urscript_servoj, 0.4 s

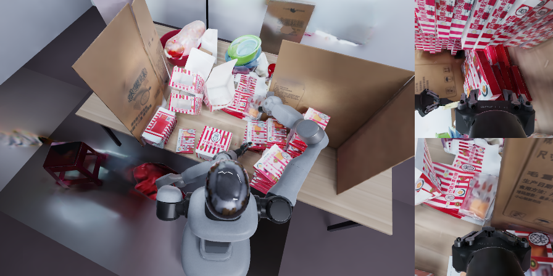R joints -138 -62 70 65 148 -32 23, 727 -291 226, 46 -3 -89, -6 -100 0, 0. L joints 42 -72 32 -102 62 20 37, 482 -198 168, 61 -64 -46, -31 33 -89, 56. Camera -184 43 1466, 48 3 -87, 4 -100 -1
servoj([-2.4098, -1.0850, 1.2218, 1.1305, 2.5831, -0.5577, 0.4066]) # right
rq_move(255) # right
servoj([0.7271, -1.2610, 0.5577, -1.7741, 1.0806, 0.3529, 0.6443]) # left
rq_move(115) # left

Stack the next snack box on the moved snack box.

servoj([0.7913, -1.2285, 0.5493, -1.7747, 1.1039, 0.3322, 0.4332]) # left
rq_move(155) # left
